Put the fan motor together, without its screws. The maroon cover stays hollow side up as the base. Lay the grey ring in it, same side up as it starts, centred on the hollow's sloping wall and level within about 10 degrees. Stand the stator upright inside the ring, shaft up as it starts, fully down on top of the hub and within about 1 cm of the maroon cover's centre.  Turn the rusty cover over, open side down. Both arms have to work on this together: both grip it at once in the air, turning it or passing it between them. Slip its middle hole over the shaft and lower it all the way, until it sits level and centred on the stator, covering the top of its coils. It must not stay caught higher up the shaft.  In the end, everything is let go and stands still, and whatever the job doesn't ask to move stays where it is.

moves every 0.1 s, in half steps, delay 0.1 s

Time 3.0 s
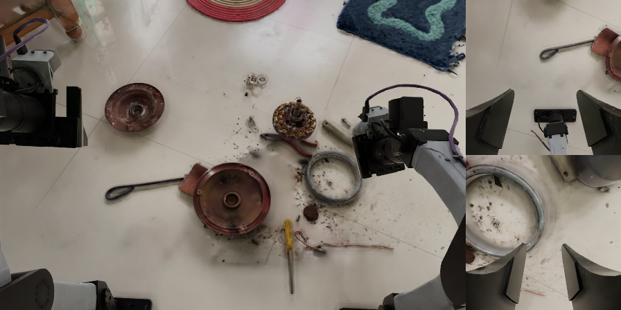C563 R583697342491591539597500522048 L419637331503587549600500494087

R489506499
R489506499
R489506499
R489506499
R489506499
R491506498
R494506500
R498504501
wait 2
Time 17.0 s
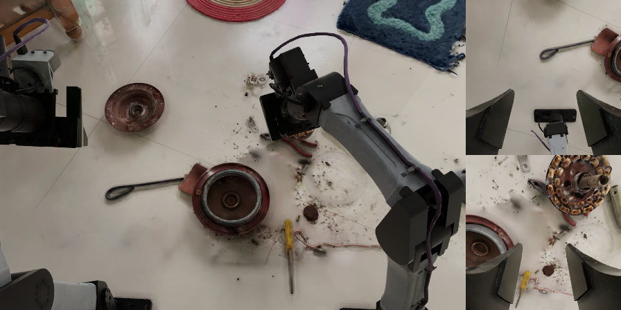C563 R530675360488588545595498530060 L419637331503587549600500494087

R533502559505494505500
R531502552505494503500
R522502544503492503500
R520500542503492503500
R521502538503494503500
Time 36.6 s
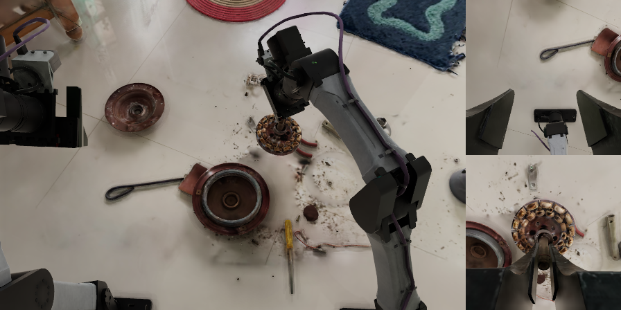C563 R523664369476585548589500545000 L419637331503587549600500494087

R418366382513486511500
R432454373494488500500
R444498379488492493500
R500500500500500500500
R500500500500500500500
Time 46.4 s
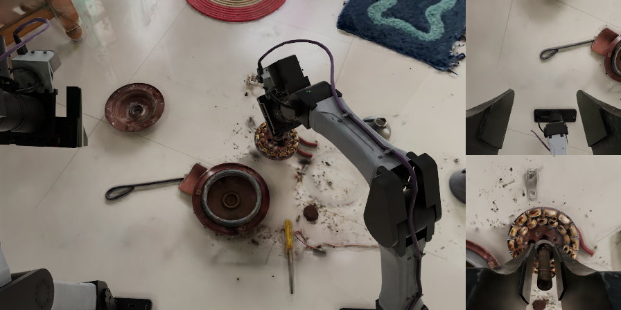C563 R525689370477585548590500544026 L419637331503587549600500494087

R506488490
R505488488
R505488488
R505488488
R507488488
R507488488498502501474
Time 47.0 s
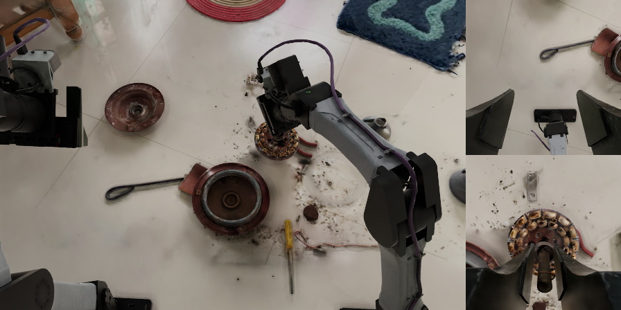C563 R525689370477584548590500544026 L419637331503587549600500494087

R505488488498502501474
R505488486498500501487
R506488486498500501488
R506488486498500501488
R505488486
R506488486
R505488486
R505488486
R505488486
R506488486
R505488486
R505488486
R505488486
R505490486
R505488486
R505490486
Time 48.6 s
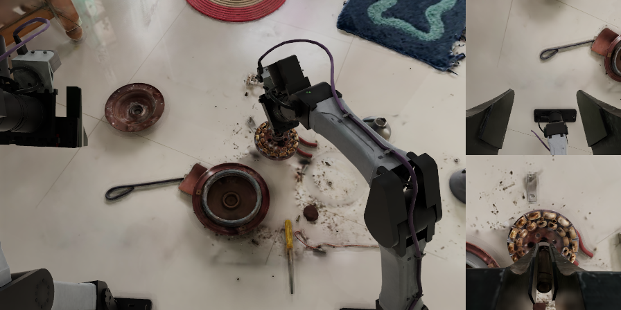C563 R525689370477584549590499544013 L419637331503587549600500494087

R505490486
R498472499502500501490
R491454511507498502490
R490442515512498505490
R489430520514498506490
R491430519514498506490
R491430519514498506490
R491430519514498506490
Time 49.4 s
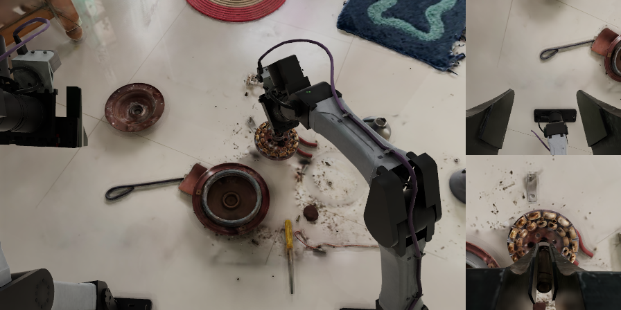C563 R525689370477584549590500544013 L419637331503587549600500494087

R489430520516498506490
R489430520516498506490
R491430519516498506490
R491430521516498506490
R491430521516498506490
R491430519516498506490
R491430519516498506490
R491430521516498506490
R491430521516498506490
R491430521516498506490
R491430519516498506490
R491430521516498506490
R491432521517498508490
R490432524517500508490
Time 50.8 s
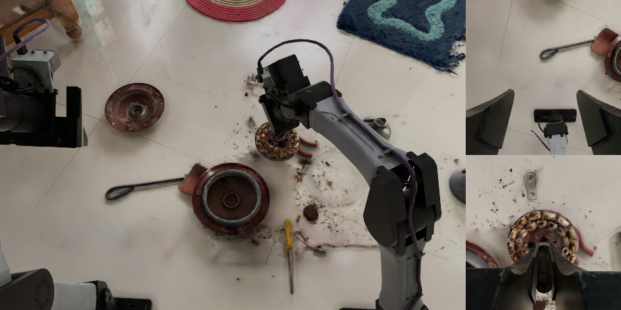C563 R525689370477585547590499544013 L419637331503587549600500494087

R488432524517498508490
R488432524517498508490
R488432524519498507490
R486430525519498509490
R486432525519498509490
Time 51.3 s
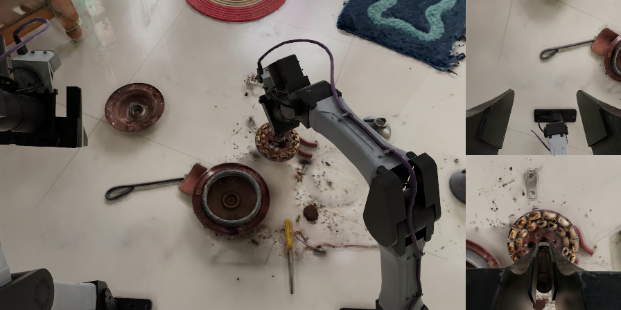C563 R525689369478585547590500544013 L419637331503587549600500494087

R488430526519500509490
R486432525519498509490
R486432525519498509490
R486432525519498509490
R488436524517498508490
R489442522516498506490
R489448520514500506490
R489448522514500506490
R490448524514500506490
R490446524516500506490
R490446524517500508490
R490446524517500508490
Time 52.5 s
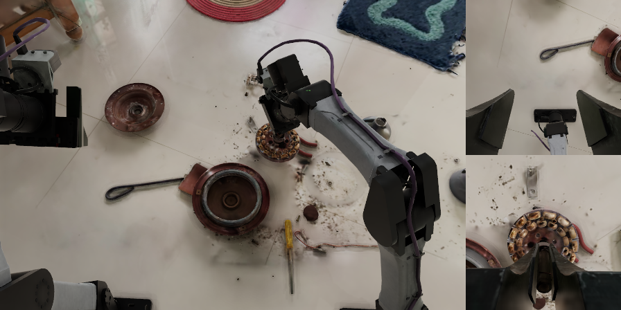C563 R525689369478586546590500544013 L419637331503587549600500494087

R490446524517500508490
R488446524517500508490
R490448524517500508490
R490446524517500508490
R490446524517500508490
R487448522517500508490
R487448522517500508490
R488446524517500508490
R490448524517500508490
R500500500500500500490
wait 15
R500500500
hold
hold
hold
hold
hold
R498484507507502504490
R493466512517502508490
R492458517519502509490
R491450519522502511490
R491450521519502509490
R491452521519502509490
R491452521519502509490
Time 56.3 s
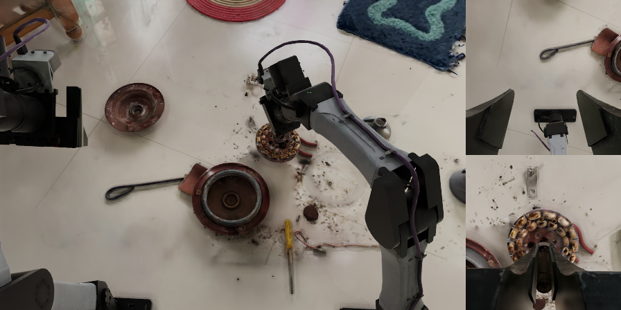C563 R525689369477585547590500544013 L419637331503587549600500494087

R491452521519502509490
R491452521519502509490
R491452521519502509490
R491452521519502509490
R491452521517502510490
R491452521517502508490
R491452521517502508490
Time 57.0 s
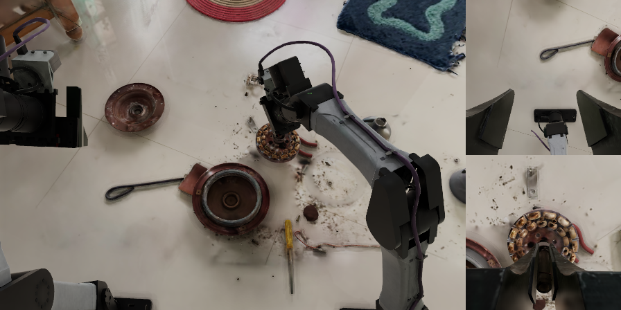C563 R525689369477585548590500544013 L419637331503587549600500494087

R491452521517502508490
R491452521517502510490
R491452521517502510490
R489452520517502508490
R489452520517502508490
R489452520517502508490
R491452521517502510490
R491454521517502510490
R491454521517502508490
R489454522517502508490
R489452522517502508490
R491452521517502508490
R491454521517502508490
R491454521517502508490
R491454521517502508490
R491452521517502508490
R491454521517502508490
R491454521515502508490
R491454521515502508490
R491454521517502508490
R489454520517502508490
R489454520515502508490
R491454521515502508490
R491454521517502508490
R491454521517502508490
R489454520515502508490
R491454521515502508490
R491454521517502508490
R491454521515502508490
R489454522517502508490
R489454522517502508490
R491454521515502508490
R491454521515502508490
R491454521517502508490
R490460517515502508490
R492466517512502507490
R494468516512502507490
R494470514510502506490
R492470515510502506490
R492470515510502506490
R494470514510502506490
R494470514510502506490
R494470514510502506490
R494470514510502506490
R494470514510502506490
R494470514510502506490
R494472514510502506490
R494472514510500506490
R494472514510500506490
R494472514510500506490
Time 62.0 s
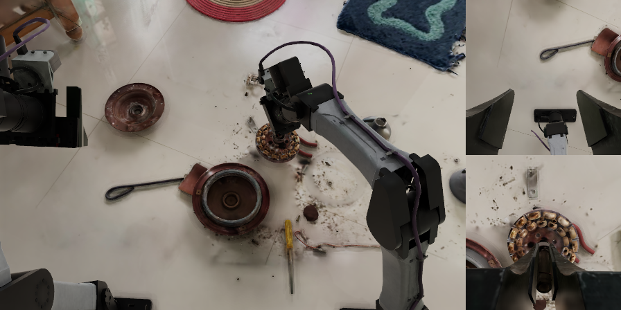C563 R525689369477585548590500543013 L419637331503587549600500494087

R491472513510500506490
R491472513510500506490
R490462517514500506490
R491452521517500508490
R489448522519500507490
R489446522519500507490
R489446522519500507490
R491446521517500508490
R491446521517500508490
R491446521517500508490
R491446521517500508490
R491448519517500508490
R491446519517500508490
R491448519517498508490
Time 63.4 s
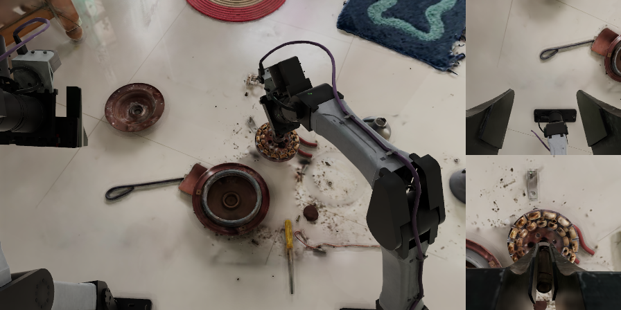C563 R525689369476584549590500543013 L419637331503587549600500494087

R491448519517500508490
R490450517517500508490
R490450517516498506490
R492450517516500506490
R494450516514500506490
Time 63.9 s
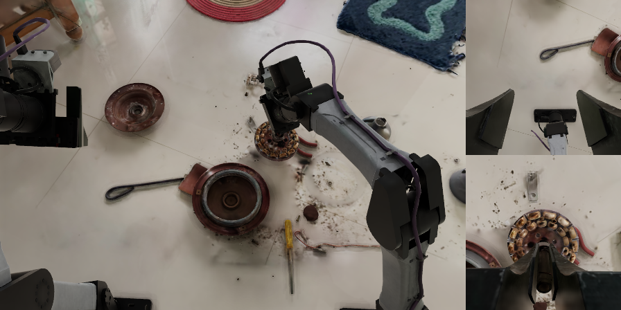C563 R525689369476584549590500543013 L419637331503587549600500494087

R494450516514500506490
R494450516514500506490
R492450515514500506490
R494450514514498506490
R494452516514500506490
R494452516514500506490
R492452515514498506490
R492452515514498506490
R492452515514498506490
R492452515514498506490
R492452515514498506490
R492456515514498506490
R494464514512500505490
R493478512509500504490
R494492510
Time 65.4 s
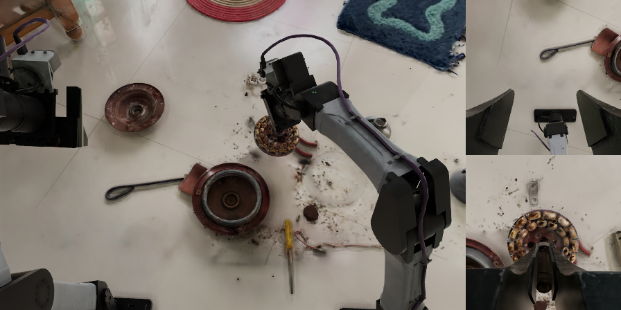C563 R524683370474580554590500543013 L419637331503587549600500494087

R496502507502500499490
R498506507
R500508506499500498490
R500512506
R500512506
R500510506
R499510504
R499510504
R500512506
R500512506
R500512506
R499512504
R499512504
R500510506
R500510506
R500510506
R499510504
R499510504
R499508504
R498504501498508499490
R495498497498516501490
R491488488498530501490
R488480480498542499490
R483468467498560501490
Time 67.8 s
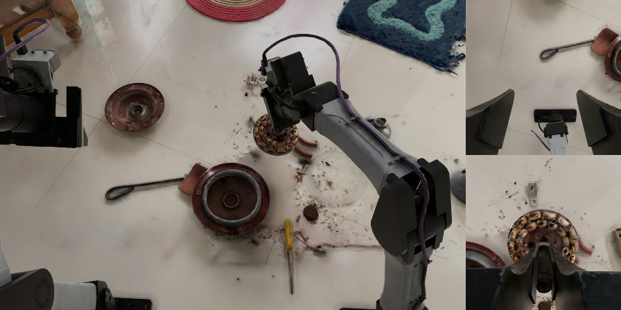C563 R524682370479580556594501535013 L419637331503587549600500494087

R482460457496576501490
R485460446494596502490
R493466438494612500490
R500488432491630496490
R507526428483644490490
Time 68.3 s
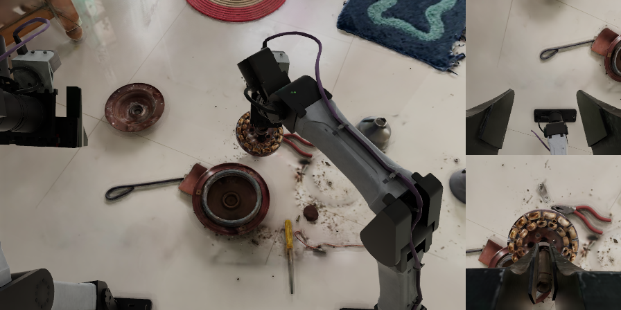C563 R513662361498577564598513488013 L419637331503587549600500494087

R522578415483648498490
R549612422477614485490
R578614429473578470490
R585596456476548457490
R574580484484532459490
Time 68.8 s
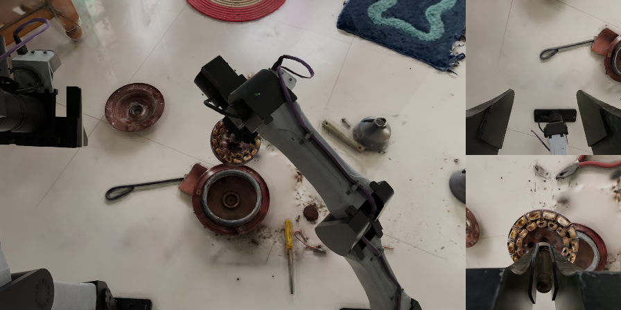C563 R506663351516583554577524441013 L419637331503587549600500494087

R564568499491524461490
R557566503492520463490
R556568499489516461490
R555568497489516461490
R555568497489514461490
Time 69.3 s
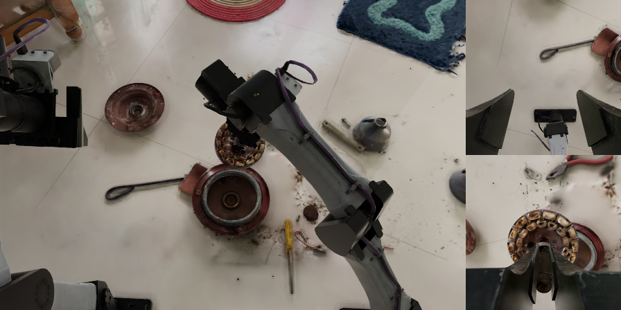C563 R508663350519583553573524436013 L419637331503587549600500494087

R555568497489514460490
R555568497489514460490
R553564498489514461490
R553564498489512461490
R553564498489512461490
R553564498489512461490
R553564498489512461490
R553564498489512461490
R553564498489512461490
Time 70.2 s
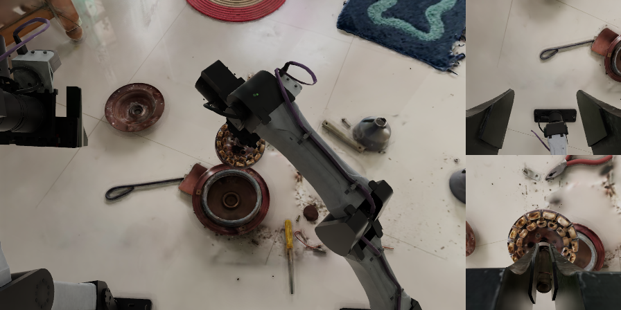C563 R508664350520583553572523435013 L419637331503587549600500494087

R553564496487512462490
R548560495488510464490
R543544490490506470490
R538522487493504475490
R536508488494502479490
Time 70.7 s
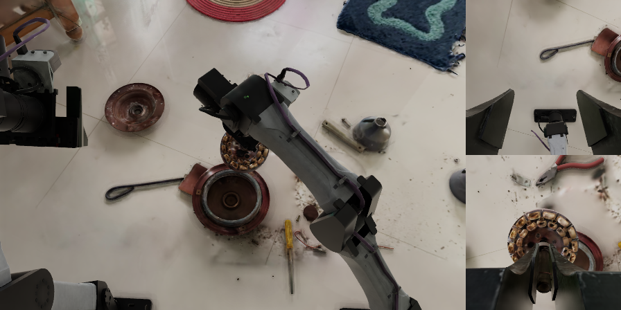C563 R510671351529582549571516432013 L419637331503587549600500494087

R534502489497502480490
R534502489497502480490
R535502490497502480490
R534502489497500480490
R534502489496500478490
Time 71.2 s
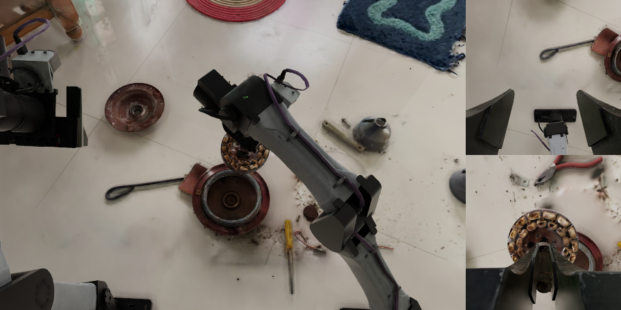C563 R510672351529582549571516431013 L419637331503587549600500494087

R534502489496500478490
R535500490497500480490
R534500489497500480490
R534500489497500480490
R534500489497500480490
R534500487496498478490
R531498485496494478490
R526494482496486478490
R521490478494478479490
R515476473495468481490
R511450472500462485490
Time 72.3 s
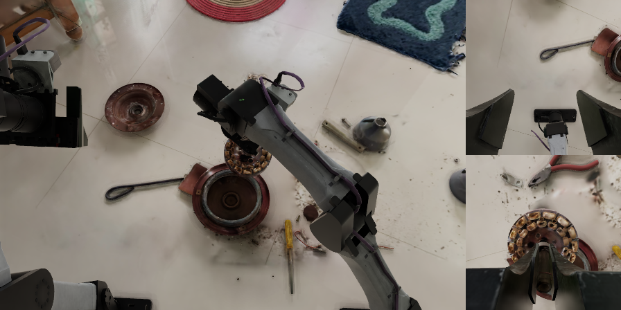C563 R512677351533582546575507435013 L419637331503587549600500494087

R503432466502454491490
R498418461504450493490
R492416457502446493490
R490424455500444494490
R488438456498442492490
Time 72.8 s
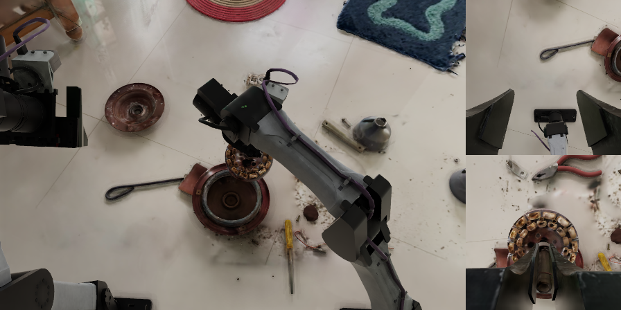C563 R510673348524581553589504454013 L419637331503587549600500494087

R488448456498442492490
R486452458498442492490
R484452459498440494490
R481450460501440496490
R481448462501440498490
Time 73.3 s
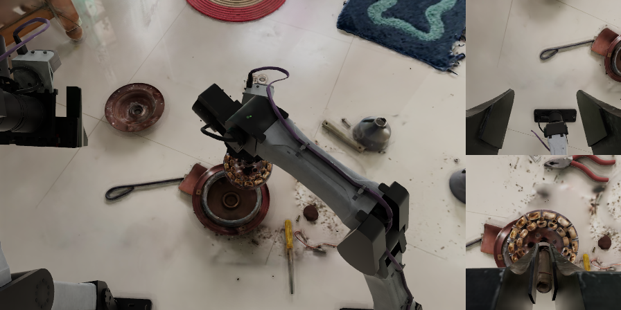C563 R508672343514583554598498478013 L419637331503587549600500494087

R479450460501440498490
R477452461501440498490
R477458461501438498490
R477460461499438498490
R477464461500438500490
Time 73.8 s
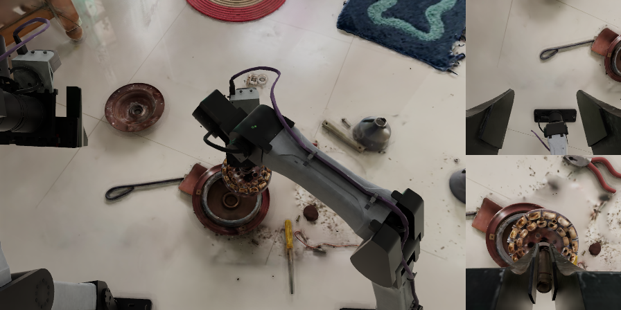C563 R505672338500585553599494509013 L419637331503587549600500494087

R475466461500436500490
R474468459501436502490
R472468460501438502490
R474464466504448505490
R475462470504452505490
